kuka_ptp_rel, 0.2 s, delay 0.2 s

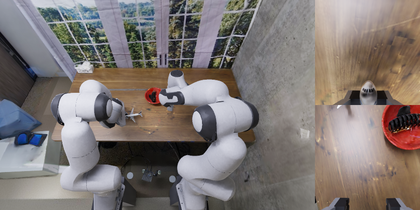R joints -30 11 42 -133 -11 141 -11, 508 -147 190, 0 1 -100, 97 -26 0, 42. L joints -1 25 -2 -136 -70 148 7, 477 186 52, 9 -52 -85, 98 17 0, 16. Camera -132 -32 1125, 55 -1 -83, -1 -100 1

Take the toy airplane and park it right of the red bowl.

L: PTP_REL {A1 0.00, A2 0.16, A3 -0.01, A4 0.05, A5 -0.17, A6 0.04, A7 0.17}
L: GRIP(10.6)
